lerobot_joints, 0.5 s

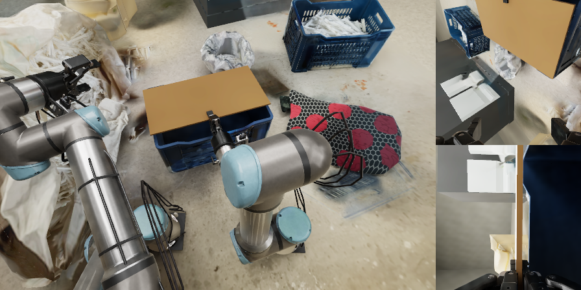R joints 111 -78 154 -251 -90 -90, 383 46 292, 93 35 -7, -7 -3 -100, 7. L joints 119 -124 115 -129 -133 -30, 339 367 541, 81 -34 -48, -20 61 -77, 88. Camera -159 -7 1038, 48 2 -88, 2 -100 -2
{"right_j1.pos": 110.8, "right_j2.pos": -78.2, "right_j3.pos": 153.6, "right_j4.pos": -251.3, "right_j5.pos": -90.4, "right_j6.pos": -89.7, "right_grip.pos": 8, "left_j1.pos": 118.9, "left_j2.pos": -124.2, "left_j3.pos": 114.6, "left_j4.pos": -129.4, "left_j5.pos": -133.4, "left_j6.pos": -30.1, "left_grip.pos": 100}

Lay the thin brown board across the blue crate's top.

{"right_j1.pos": 108.5, "right_j2.pos": -81.8, "right_j3.pos": 154.5, "right_j4.pos": -245.8, "right_j5.pos": -88.0, "right_j6.pos": -89.4, "right_grip.pos": 0, "left_j1.pos": 118.9, "left_j2.pos": -124.2, "left_j3.pos": 114.6, "left_j4.pos": -129.4, "left_j5.pos": -133.4, "left_j6.pos": -30.1, "left_grip.pos": 100}
